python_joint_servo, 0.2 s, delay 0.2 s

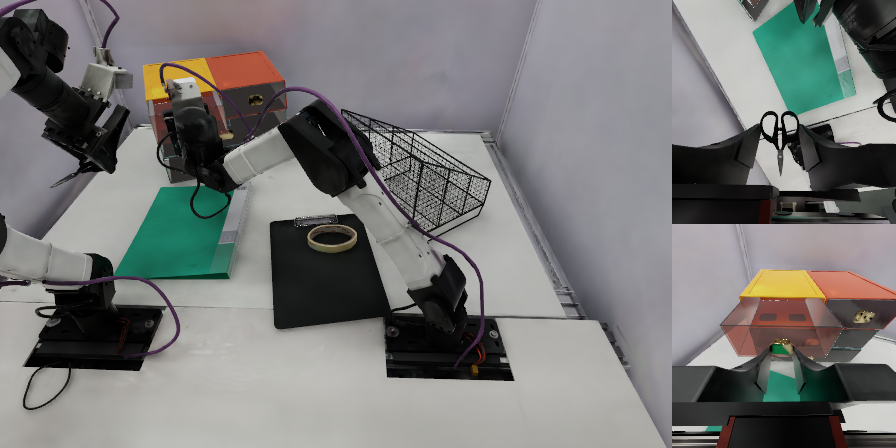R joints 63 135 99 39 39 -4, 392 219 193, 92 40 6, 40 -92 2, 35. L joints 3 58 75 -78 7 26, 188 316 242, 50 -10 -86, -37 -92 -11, 58. Camera -437 -137 637, 76 3 -65, 4 -100 0
right.servo_j([1.093, 2.349, 1.729, 0.689, 0.684, -0.070])
right.gripper.move(0.035)
left.servo_j([0.054, 1.009, 1.314, -1.364, 0.128, 0.449])
left.gripper.move(0.058)

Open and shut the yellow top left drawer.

right.servo_j([1.165, 2.210, 1.463, 0.866, 0.763, -0.090])
right.gripper.move(0.001)
left.gripper.move(0.017)
